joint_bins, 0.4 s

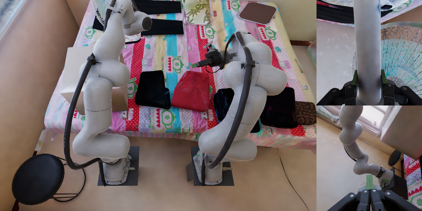R joints -10 25 -9 -108 66 56 -78, 471 -182 346, -38 92 9, 44 26 -86, 0. L joints -3 43 -8 -66 85 141 87, 916 258 368, 80 49 -36, -53 85 -2, 43. Camera -195 35 1133, 45 -1 -89, 0 -100 1

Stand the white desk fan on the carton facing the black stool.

128 128 128 128 128 128 128 1 131 109 122 134 106 103 153 9
